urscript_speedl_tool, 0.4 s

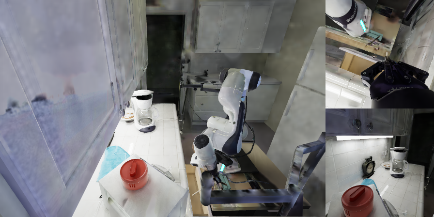R 292 752 589, 34 93 14, 36 1 -93, 4. Camera 999, 0 45 89, 100 0 0

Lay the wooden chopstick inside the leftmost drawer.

speedl(in_tool([-0.089, -0.019, 0.076, -0.01, -0.15, 0.06]), a=5)
rq_move(255)
